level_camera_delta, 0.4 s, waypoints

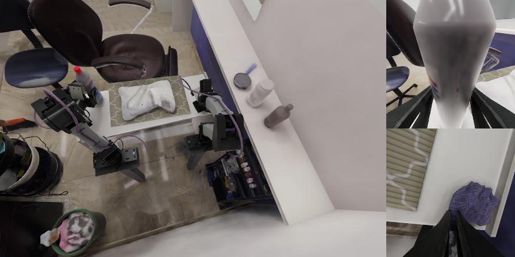R 148 842 511, -1 91 41, 85 -21 49, 9. L -441 762 515, 9 15 98, 100 -1 -9, 53. Camera 888, 11 91 39, 99 -12 0

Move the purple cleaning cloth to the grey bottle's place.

R500500499500500500527 L501502500499500499537
